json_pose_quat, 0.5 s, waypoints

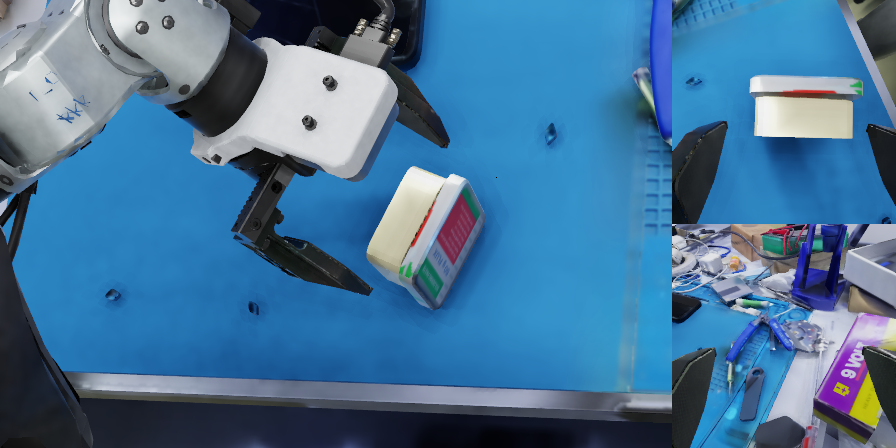R 241 -267 166, 87 42 -27, 42 -91 -4, 82. L 255 -5 48, -22 -56 -80, -94 35 1, 82. Camera 7 -202 708, 32 31 -90, 14 -95 -27
{"right": {"position": [0.241, -0.267, 0.166], "rotation": [0.145, -0.782, -0.162, -0.585], "gripper": 0.082}, "left": {"position": [0.255, -0.005, 0.048], "rotation": [0.263, 0.541, -0.779, 0.177], "gripper": 0.082}}

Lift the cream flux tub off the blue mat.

{"right": {"position": [0.241, -0.268, 0.166], "rotation": [0.144, -0.782, -0.161, -0.585]}, "left": {"position": [0.249, -0.011, 0.036], "rotation": [0.265, 0.540, -0.780, 0.174], "gripper": 0.078}}
